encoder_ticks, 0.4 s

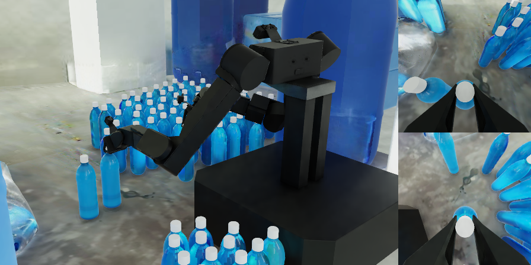R joints -33 2 36 -80 -30 27 71, 466 75 308, 25 56 -79, 90 -43 -2, 30. L joints 16 -39 -17 79 42 11 -33, 535 416 272, 81 7 -59, 8 -100 0, 29. Camera -976 1230 954, 71 -61 -34, -65 -76 0
1671,2071,2454,1140,1701,2359,2855,30,2235,1599,1849,2946,2529,2174,1673,29

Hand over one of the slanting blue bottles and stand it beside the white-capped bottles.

1659,2081,2467,1123,1687,2344,2842,0,2226,1605,1848,2931,2534,2167,1678,64
